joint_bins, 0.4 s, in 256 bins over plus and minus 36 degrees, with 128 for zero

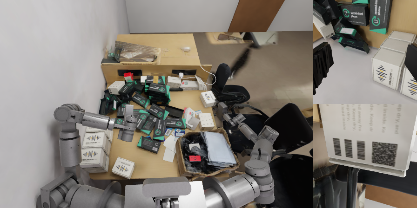R joints -53 32 36 -48 30 -7 -51, 818 -614 46, 92 16 -35, 34 6 94, 96. L joints -41 83 22 -105 -101 95 -9, 472 211 449, 52 23 -82, -86 12 -50, 65. Camera -97 36 1415, 57 -3 -82, -6 -100 0

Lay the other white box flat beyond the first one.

143 136 111 146 120 121 141 255 128 128 128 128 128 128 128 171
